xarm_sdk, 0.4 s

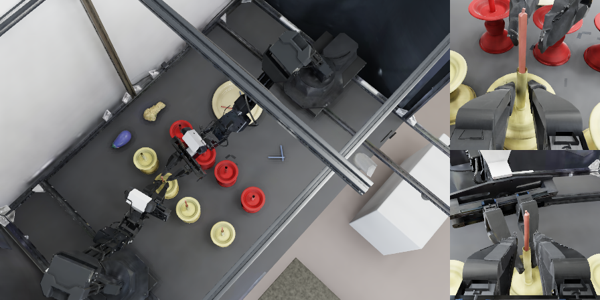R 95 131 154, 15 97 -18, 99 -15 0, 16. L 96 153 103, 22 -90 -37, -97 -23 0, 12. Camera -250 230 1462, 20 -20 -96, -72 -69 0
right.set_servo_cartesian([95.0, 131.0, 154.1, 178.9, -79.4, 82.5])
right.set_gripper_position(211)
left.set_servo_cartesian([96.4, 153.1, 102.9, -179.9, -68.3, -76.6])
left.set_gripper_position(159)

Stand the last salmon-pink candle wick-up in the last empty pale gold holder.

right.set_servo_cartesian([85.5, 42.4, 199.9, 157.6, -76.9, 104.3])
right.set_gripper_position(223)
left.set_servo_cartesian([92.2, 173.9, 114.7, -179.9, -68.3, -76.6])
left.set_gripper_position(356)
